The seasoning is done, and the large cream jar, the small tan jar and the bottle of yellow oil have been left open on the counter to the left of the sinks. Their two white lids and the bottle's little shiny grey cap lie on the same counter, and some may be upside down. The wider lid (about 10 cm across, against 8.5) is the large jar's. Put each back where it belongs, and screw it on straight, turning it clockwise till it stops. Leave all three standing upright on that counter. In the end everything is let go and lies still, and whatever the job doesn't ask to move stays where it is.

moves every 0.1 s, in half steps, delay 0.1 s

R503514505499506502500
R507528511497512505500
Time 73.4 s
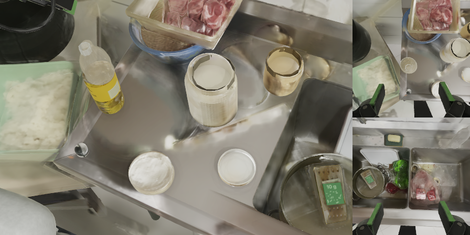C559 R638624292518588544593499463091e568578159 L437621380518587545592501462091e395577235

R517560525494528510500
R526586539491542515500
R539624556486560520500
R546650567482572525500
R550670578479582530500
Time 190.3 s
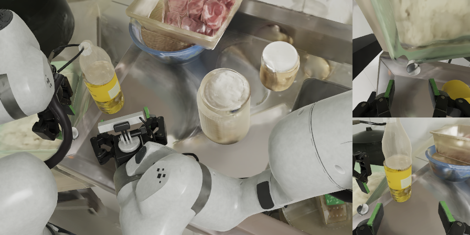C559 R453690366472529592596500530091e567604288 L416705368501600499522501598061e429552295

L504512507
L503510505
L503512503
L502512501
L502510501
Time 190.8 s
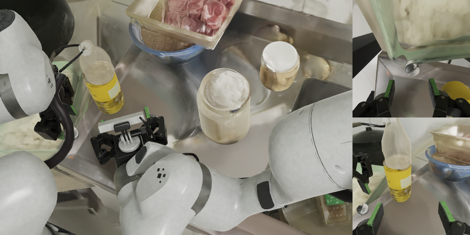C559 R453690366472529592596500529091e567604288 L416706368501600499520501598061e428552297

L502508501
L502504501
hold
hold
hold
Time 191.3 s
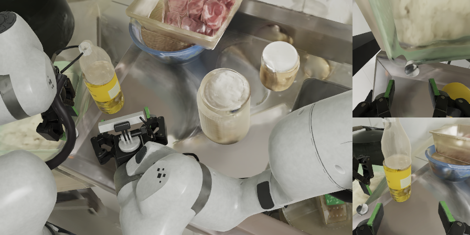C559 R453690366472529592596500529091e567604287 L417708369502600499519501598061e426552300

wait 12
L496508499
L492520502503498503500
L490532500
L491542498
L497544495
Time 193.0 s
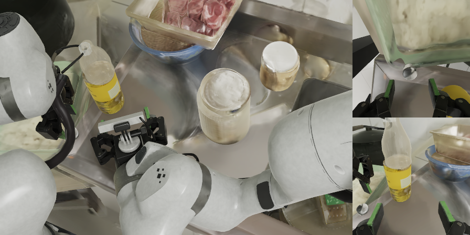C559 R453690366472529592596499529091e567604287 L415708370498600501520500598061e425552301

L503544495499498494500
L507540496499498494500
L511536495498496492500
L514534497498496492500
L514532499500498492500
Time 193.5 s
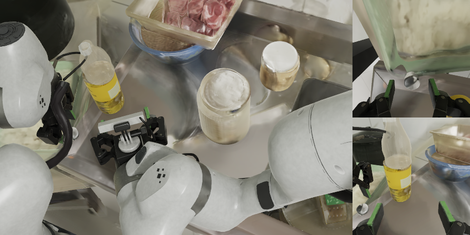C559 R453690366472529592596499529091e567604287 L413713369496600501519500598061e419553309

L513530501500498492500
L511524501500496490500
L509520502500496490500
L512514505498498492484
L510512508498498492484
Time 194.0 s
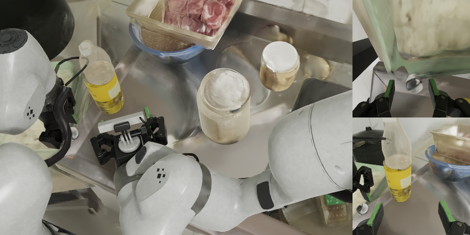C559 R453690366472529592596499529091e567604287 L414716368497600501519500598061e413554313

L510510508498498492485
L512510505498498492500
L511510503499498494500
L507508502
L504506501
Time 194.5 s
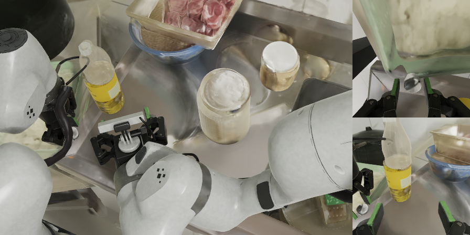C559 R453690366472529592596499529091e567604287 L415717369498600500519500598045e412554314

L502502501
hold
hold
hold
L498496500500502502463
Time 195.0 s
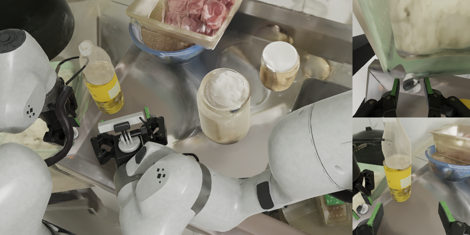C559 R453690366472529592596499529091e567604287 L415718369500600500517500598045e410555316

L498496500500502502463
L496496499500502502464
L496498499500502502480
L496498499500502502479
L496498499500502502479
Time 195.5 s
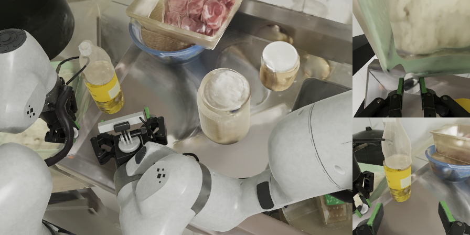C559 R453690366472529592596499529091e567604287 L415718369500600500518500598029e410555316

L496496499
L496496499
L496496499
L496496499
L496498499
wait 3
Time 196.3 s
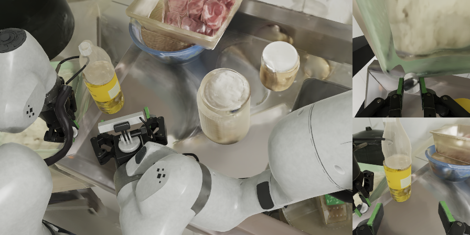C559 R453690366472529592596499529091e567604287 L415717369500600500519500598030e410555315

hold
L499500496
L499500496
L499500496
L501500496
L501500496
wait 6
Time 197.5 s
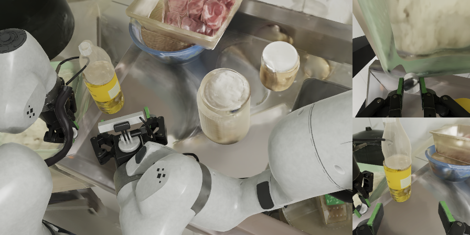C559 R453690366472529592596499529091e567604287 L415717369499600500519500598030e411554315

hold
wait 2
L498484500
L498468500
L498440499500492502490e614484405
L493416498501486504490e635486365
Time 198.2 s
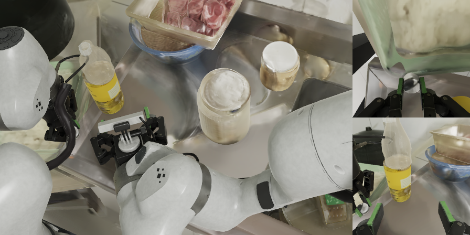C559 R453690366472529592596499529091e567604287 L416716369502600499517500599030e415554312

Re487488491 L494398500503472505490e641494339
Re484486487 L498386507506464507490
L496384509506458509490
R498496499 L493390506503452505490
R500496500 L497394505503452503490
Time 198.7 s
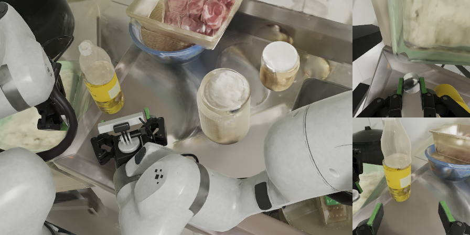C559 R453690366473529592596499529091e566603286 L415700369501600499498501600030e436554289

L501394506502454501490
R504504501e492488492 L507406511502462500490
R504504499e489488490 L512404516501468498490
L514400515501472498490
R497498497 L512402516501476498490
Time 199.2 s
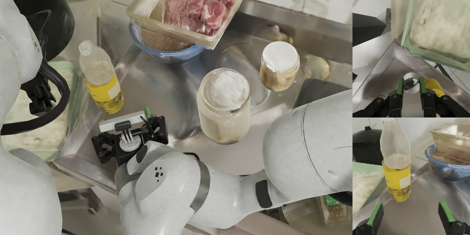C559 R453690366472529592596500529091e565602285 L415683368499600500474500597030e449562269

R497498497 L510396516501476498490
L508392515500478500490
R502504500 L503396512499478502490
R496508507 L499392513499478502490
R488510511e483506496 L497390511499478502490
